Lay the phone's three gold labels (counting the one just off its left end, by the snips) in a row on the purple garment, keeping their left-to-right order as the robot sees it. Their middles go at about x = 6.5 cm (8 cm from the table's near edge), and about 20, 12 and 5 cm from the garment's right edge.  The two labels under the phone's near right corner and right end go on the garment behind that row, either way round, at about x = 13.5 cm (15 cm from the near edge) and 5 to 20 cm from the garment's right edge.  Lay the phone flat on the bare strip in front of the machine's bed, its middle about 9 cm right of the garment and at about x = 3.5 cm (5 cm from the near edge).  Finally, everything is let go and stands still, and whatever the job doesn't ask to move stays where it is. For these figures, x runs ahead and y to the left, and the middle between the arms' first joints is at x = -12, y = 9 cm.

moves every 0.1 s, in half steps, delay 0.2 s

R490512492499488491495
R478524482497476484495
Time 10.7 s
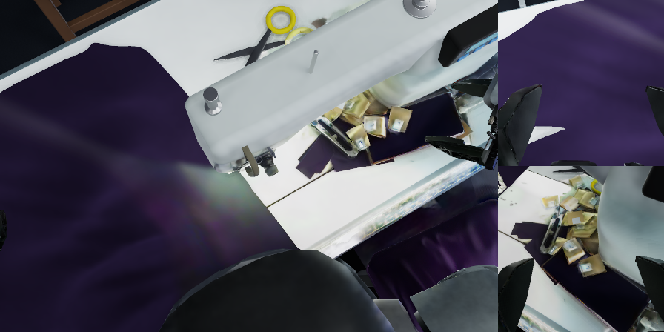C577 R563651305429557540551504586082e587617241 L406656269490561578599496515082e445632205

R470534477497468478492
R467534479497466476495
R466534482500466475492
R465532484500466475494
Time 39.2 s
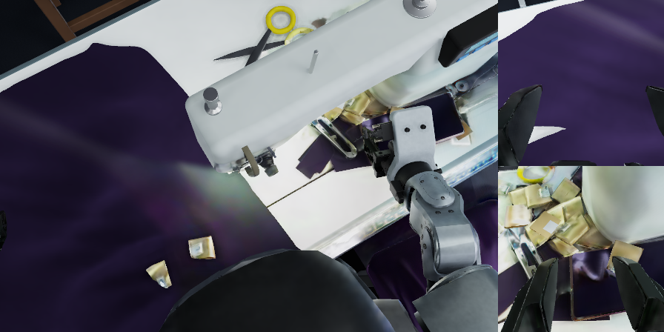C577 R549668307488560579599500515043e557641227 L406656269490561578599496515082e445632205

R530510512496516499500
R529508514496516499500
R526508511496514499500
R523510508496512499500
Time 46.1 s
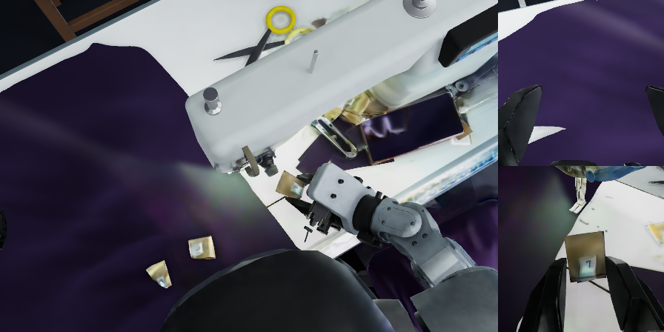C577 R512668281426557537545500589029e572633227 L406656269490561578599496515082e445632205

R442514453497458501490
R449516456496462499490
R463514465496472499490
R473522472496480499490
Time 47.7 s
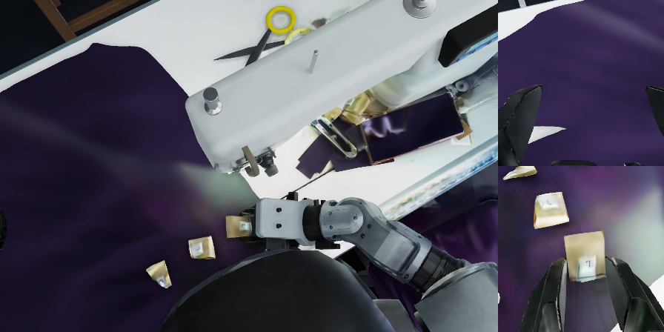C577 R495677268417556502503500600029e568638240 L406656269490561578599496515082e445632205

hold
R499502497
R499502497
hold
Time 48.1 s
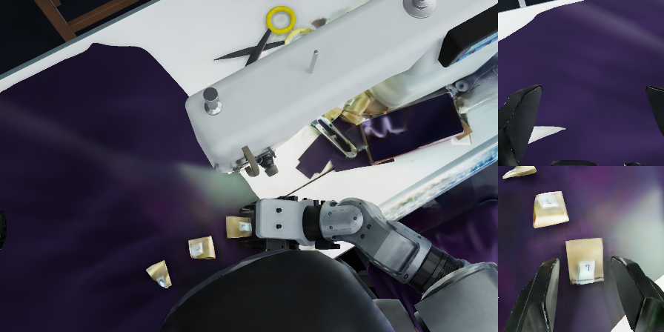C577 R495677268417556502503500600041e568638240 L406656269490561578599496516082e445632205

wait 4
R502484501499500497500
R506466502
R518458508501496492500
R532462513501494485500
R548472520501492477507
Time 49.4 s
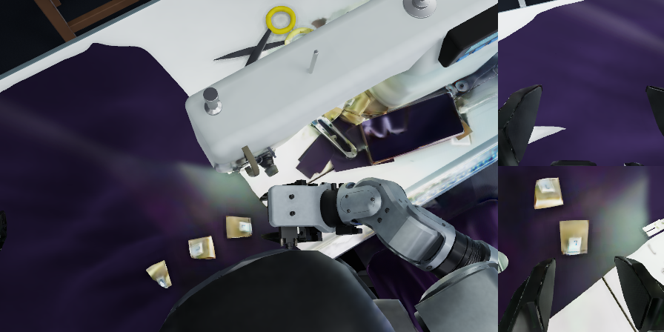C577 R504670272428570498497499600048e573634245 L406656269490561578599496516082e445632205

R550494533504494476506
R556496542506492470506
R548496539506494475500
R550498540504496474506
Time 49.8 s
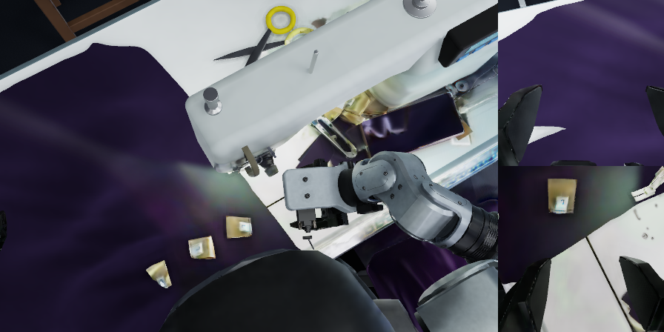C577 R514670277442581495490499600056e576630253 L406656269490561578599496516082e445632205

R561498545506494468505
R551496542509496473500
R551496542509496473506
R560496549510494470506
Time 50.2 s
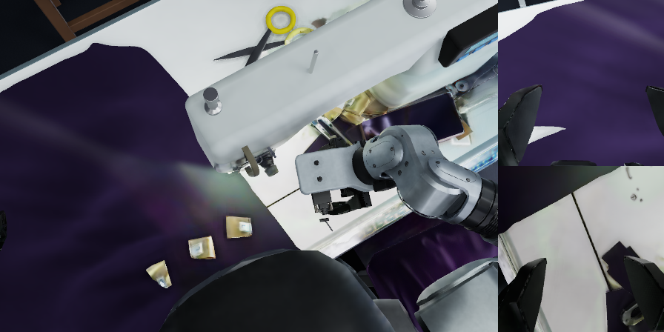C577 R525670284459591495484498599061e578623260 L406656269490561578599496516082e445632205

R550496546511494474500
R551496544511494474506
R562496550513494468505
R552494547513496475500
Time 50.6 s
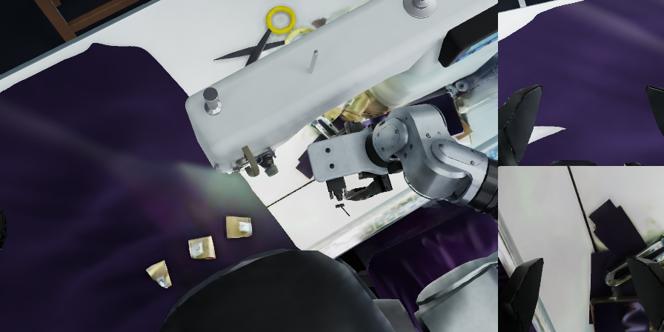C577 R533670288474597496479498598069e579618264 L406656269490561578599496516082e445632205

R548498545512496477506
R546498547512494477506
R549498550513494473500
R532496536510496482500
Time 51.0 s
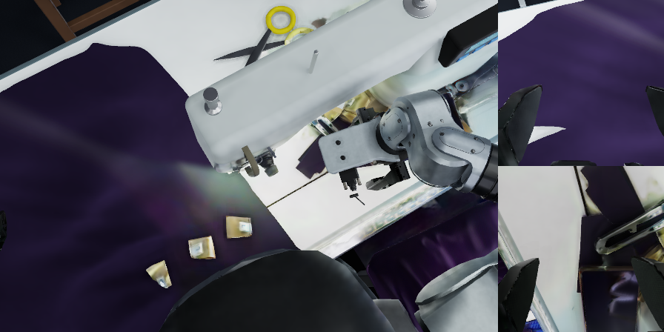C577 R542671295490599500474497597076e579614266 L406656269490561578599496516082e445632205

R529496535511498487506
R526496536511498487506
R527494538511500487500
R524494535511500487500
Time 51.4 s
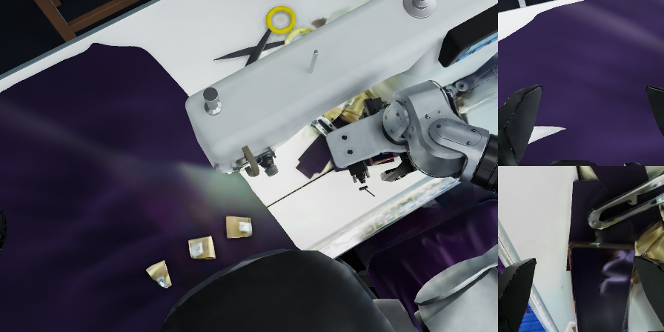C577 R547672298499600503471497596081e579613268 L406656269490561578599496516082e445632205

R523492531510500489500
R519492532509500490500
R519492532509500490500
R519490532511500491500e496484511
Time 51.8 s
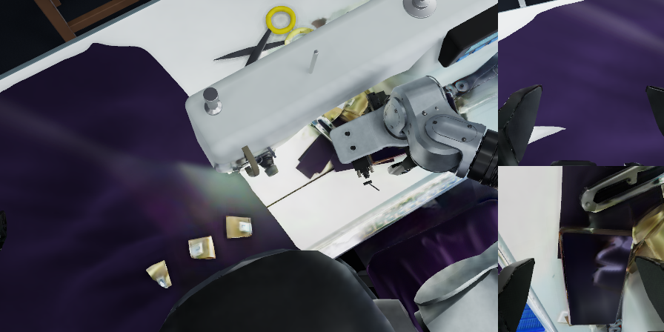C577 R550673300505600505469497595081e578612269 L406656269490561578599496516082e445632205

R517490527509500492500e499484510
R510490520508502496500
R504492518506502500500
R502488520506502500500
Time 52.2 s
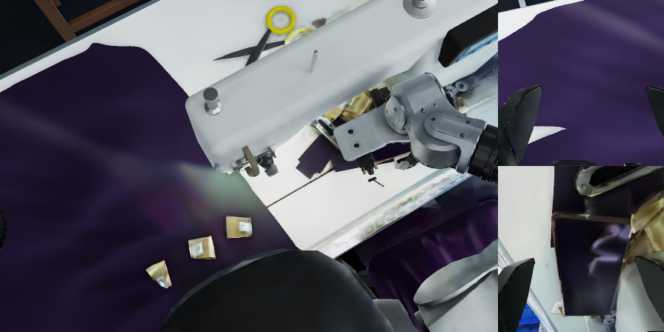C577 R552673302509599507467497594081e578611270 L406656269490561578599496516082e445632205

R503488518506502500500
R505488516506504500500
R503490516506504500500
R503492509
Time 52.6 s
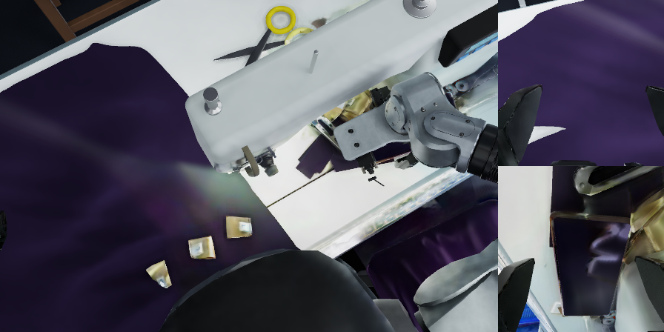C577 R552673303509599508467496594081e578611270 L406656269490561578599496516082e445632205

R503496505
R499498504
hold
hold
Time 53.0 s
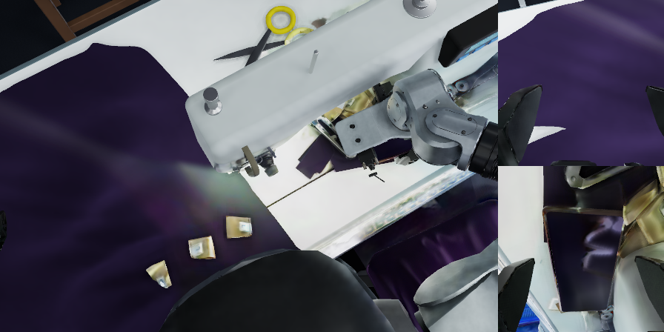C577 R552672304510599509469494595081e578611270 L406656269490561578599496516082e445632205

hold
hold
R497524501498496499500
R495548503
R499542502
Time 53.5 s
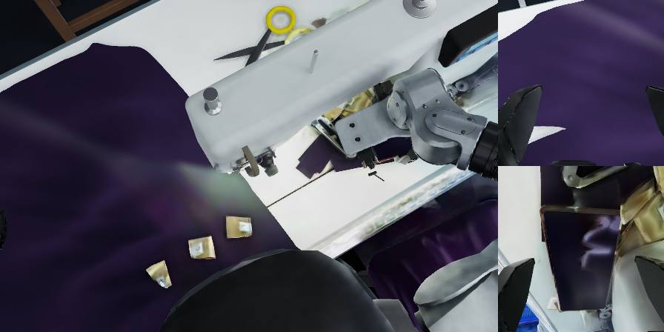C577 R552673305510599510469494595081e577611271 L406656269490561578599496516082e445632205

R504530499
R504522501
R500516500
R500508500
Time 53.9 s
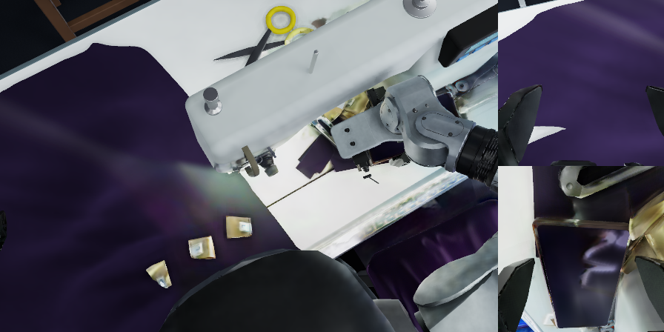C577 R552679305510599509468495595081e576615271 L406656269490561578599496516082e445632205

hold
hold
R498502499499498502460
R499502497499498502460
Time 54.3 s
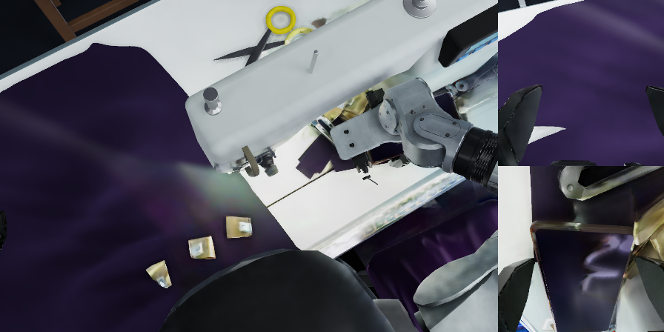C577 R552680305510599509468495594081e575615271 L406656269490561578599496516082e445632205

R498502499499498502460
R498502499500500500460
R498502499500500500460
R500488500
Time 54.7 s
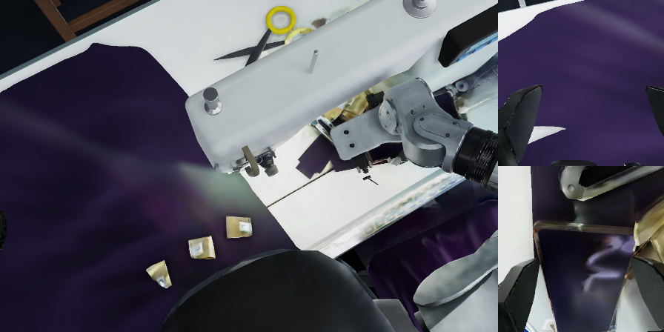C577 R552680305510599509467495594072e576615271 L406656269490561578599496516082e445632205

R498474499
R498452499
R502438501
R502454501
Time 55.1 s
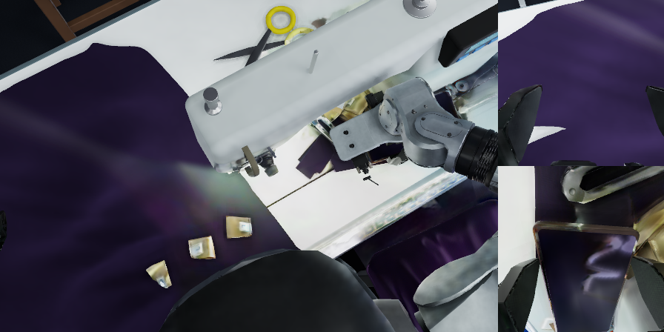C577 R551678305509599509466495594072e576614271 L406656269490561578599496516082e445632205

R500478500
R502492501
R504492501
R504492501
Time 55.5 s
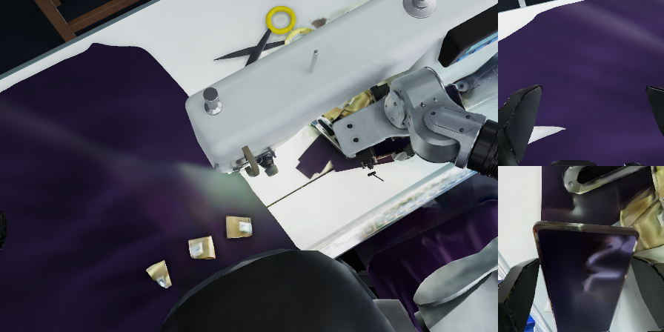C577 R551672305509599509466495594072e577611271 L406656269490561578599496516082e445632205

R503494503
R503496503
R503496503
R503496505
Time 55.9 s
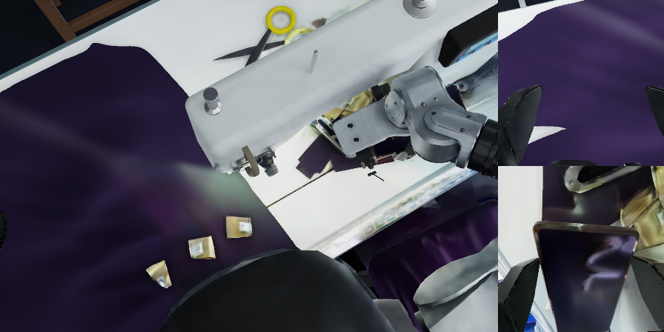C577 R551672304509599509467495594072e577610271 L406656269490561578599496516082e445632205

R501498503
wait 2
R485500480499496502490
R471502459499492504490
R457504438498488506490
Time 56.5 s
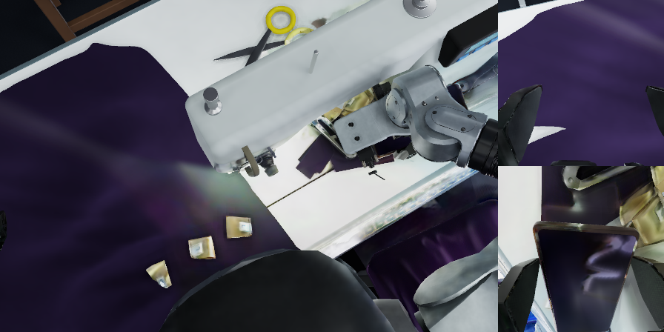C577 R551671305510599509467495594072e577610271 L406656269490561578599496516082e445632205

R454506430496488507490
R448508428496488507490
R443508429494488506490
R459506451494490504490
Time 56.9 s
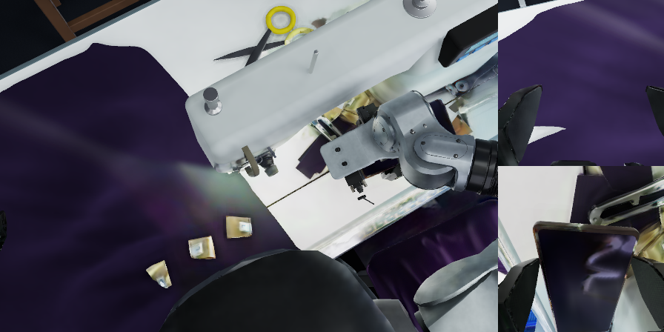C577 R545671296506599509461494592072e577612270 L406656269490561578599496516082e445632205

R464506456495492503490
R461508453495492503490
R449508445494488506490
R455508445494490504490e461518523
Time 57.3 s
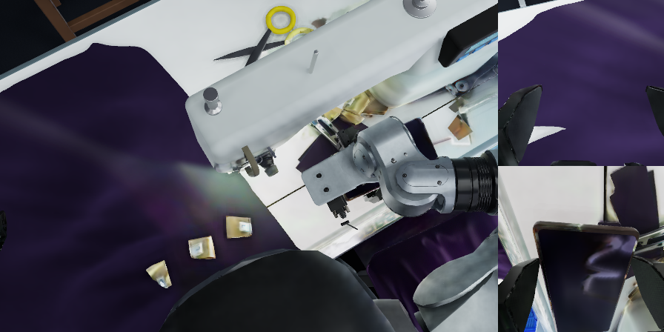C577 R536672287502600508456494590072e573616272 L406656269490561578599496516082e445632205

R456508448494490504490e456518525
R459510446493490502490
R477512455492492499490
R480516466494494500490
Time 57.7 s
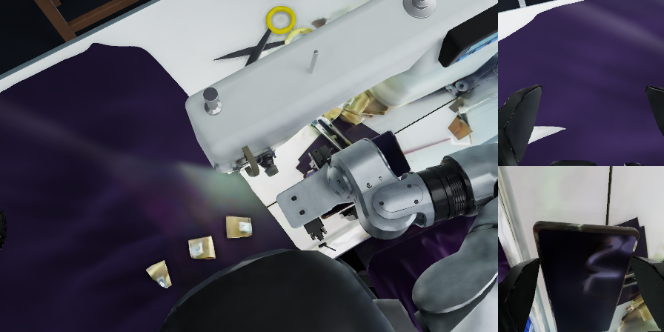C577 R527673280499600506452494588072e567620276 L406656269490561578599496516082e445632205

R480520470496496501490
R473520472496494501490
R482516479
R485514482
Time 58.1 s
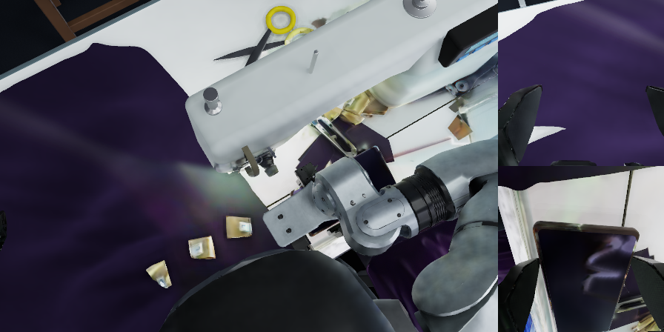C577 R524675276498600504451495587072e562623277 L406656269490561578599496516082e445632205

R490514484
R492516487
R492518487
R492520485
